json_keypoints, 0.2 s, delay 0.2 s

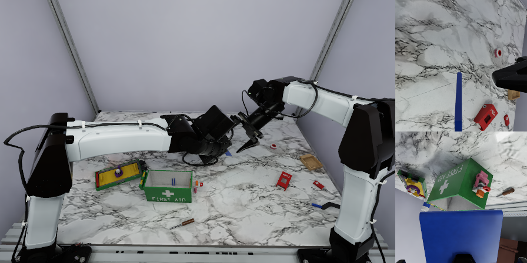R 306 -121 195, -21 70 -69, -78 -54 -31, 77. L 281 -85 187, 58 -45 -68, 21 -72 66, 3. Camera -175 -1 643, 76 0 -65, 1 -100 1
{"right": {"points": [330.5, -204.7, 277.0, 343.7, -95.0, 209.6, 267.7, -147.3, 179.5]}, "left": {"points": [210.5, -31.3, 268.1, 283.1, -93.4, 194.5, 278.3, -76.6, 179.2]}}

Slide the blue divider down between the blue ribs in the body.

{"right": {"points": [336.8, -229.0, 298.9, 349.0, -118.3, 232.8, 273.3, -171.0, 202.1]}, "left": {"points": [210.0, -19.8, 273.1, 278.1, -76.2, 191.5, 272.6, -61.5, 179.1]}}
